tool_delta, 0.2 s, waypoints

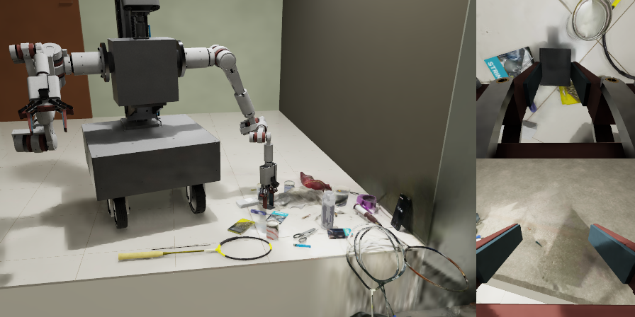R -530 332 1128, 29 64 -71, -92 -1 -39, 78. L 139 856 1735, 2 100 -5, -66 -3 -75, 37. Base. Camera 977, 0 34 94, 100 0 0

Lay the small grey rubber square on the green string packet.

R500500500500500500500 L491421546501501481487
